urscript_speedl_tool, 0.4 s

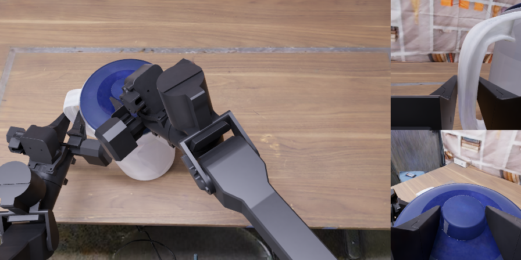R -111 510 310, -68 38 63, 69 3 72, 46. L -228 605 324, 21 3 98, 97 -10 -20, 15. Camera 794, 0 90 43, 100 0 0

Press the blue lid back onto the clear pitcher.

speedl(in_tool([-0.003, 0.000, 0.001, 0.00, -0.06, 0.02]), a=5) # right
rq_move(55) # right
speedl(in_tool([0.004, -0.004, -0.001, 0.01, 0.01, -0.01]), a=5) # left
rq_move(150) # left
